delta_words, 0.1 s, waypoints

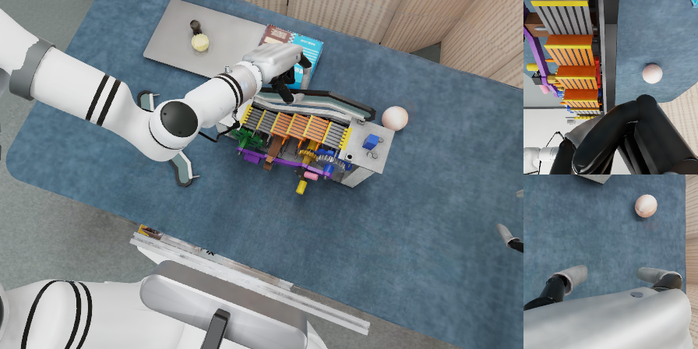R 449 532 66, -23 81 55, 30 -47 83, 55, tips 2 90 132, -7 137 148, -14 81 85, -30 80 74, -46 82 66. L 86 536 304, 70 64 -32, 40 1 91, 8, tips 6 100 114, 27 110 140, 22 86 74, 40 82 70, 57 84 62. Camera 751, 1 97 25, 100 -1 0

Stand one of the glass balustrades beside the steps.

R right 0 tipaway 0 open 6t500501499i500500500l500500500 L down 3 tipaway 0 close 8t500500500l500500500
